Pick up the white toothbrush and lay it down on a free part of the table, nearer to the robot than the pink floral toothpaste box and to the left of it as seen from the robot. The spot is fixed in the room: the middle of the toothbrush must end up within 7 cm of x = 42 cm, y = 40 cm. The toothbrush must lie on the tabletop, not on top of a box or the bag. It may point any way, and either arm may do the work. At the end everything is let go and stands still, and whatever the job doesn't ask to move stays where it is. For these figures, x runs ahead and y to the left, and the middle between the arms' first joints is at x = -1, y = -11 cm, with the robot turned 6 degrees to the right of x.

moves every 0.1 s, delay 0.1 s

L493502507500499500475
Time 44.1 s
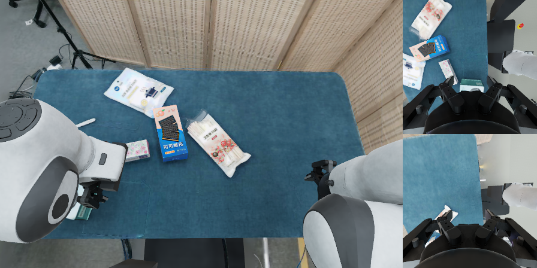C568 R573640268498600499490499400085e563556150 L449644277501600497492497400085e438555162

L487504513500498500475
L471510529500496500477
L457516543500494501491
L444523556499492501500
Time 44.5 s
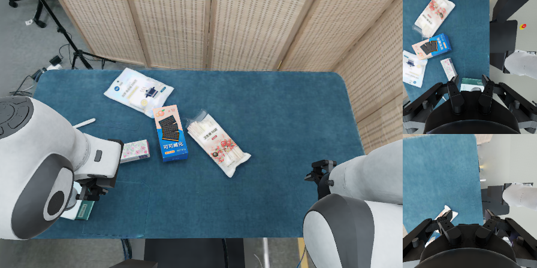C568 R573640268498600499490499400085e563556150 L446645280502600499495499400060e438554164

L438529563497490501500
L436533567497488502500
L436535568497487502500
L437536568497486502500
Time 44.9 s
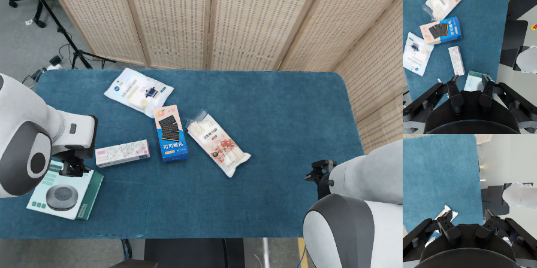C568 R573640268498600499490499400085e563556150 L428650295502600501507501400060e439550182

L437537567497486502500
L438538566498485502500
L440540566498485501500
L444543565499484500500
